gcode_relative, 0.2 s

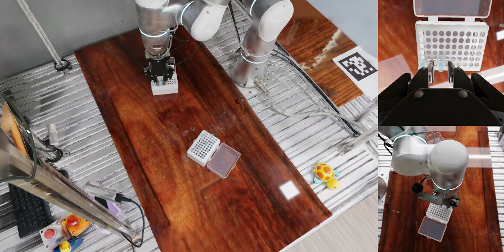R 400 -104 74, 0 -1 -100, -94 33 0, 23. Camera 633 541 1001, -23 -39 -89, -88 48 2

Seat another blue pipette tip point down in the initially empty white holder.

G91 G1 X0.4 Y-0.2 Z0.7 A0.0 B0.0 C0.0 S22.5
